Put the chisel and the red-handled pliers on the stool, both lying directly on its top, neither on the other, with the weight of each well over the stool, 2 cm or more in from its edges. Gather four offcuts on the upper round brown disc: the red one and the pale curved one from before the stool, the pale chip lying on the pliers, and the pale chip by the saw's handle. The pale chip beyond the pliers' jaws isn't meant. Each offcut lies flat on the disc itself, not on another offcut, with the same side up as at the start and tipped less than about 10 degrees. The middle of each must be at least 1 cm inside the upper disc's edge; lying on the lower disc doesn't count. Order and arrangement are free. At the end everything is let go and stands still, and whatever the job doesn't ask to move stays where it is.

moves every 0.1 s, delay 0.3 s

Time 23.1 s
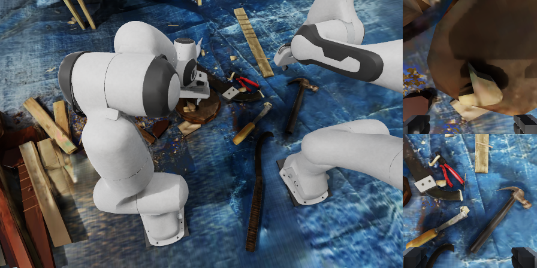C567 R585668390502600501596498527078e613584277 L477715378497595470600502497078e458586309

L437533455518528495500
L457530468513521496500
L470525479509515498500
L485516492505509498500
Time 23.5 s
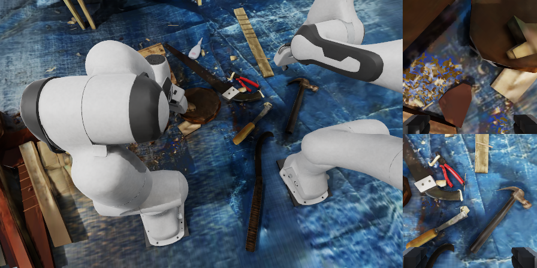C567 R585668390502600501596498527078e613584277 L454716365498599490595499468078e455579293

L493510500503506499500
L498508504501503499500
L498507505
L498507505
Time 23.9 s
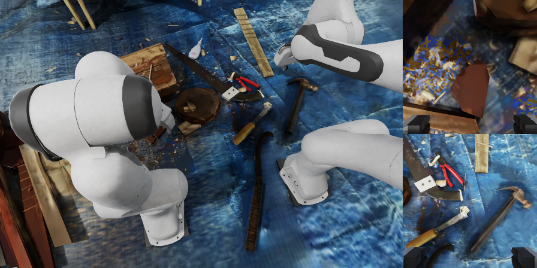C567 R585668390502600501596498527078e613584277 L444722357499600499589501455078e452579292

L498507505
L498507505
L499506504
L500504504
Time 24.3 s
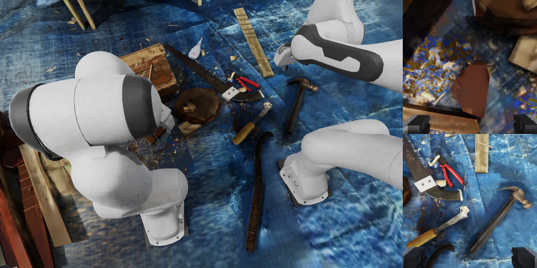C567 R585668390502600501596498527078e613584277 L444722357499600499589501454078e452579292

L501501503
L502499502
L502498501
L501497499
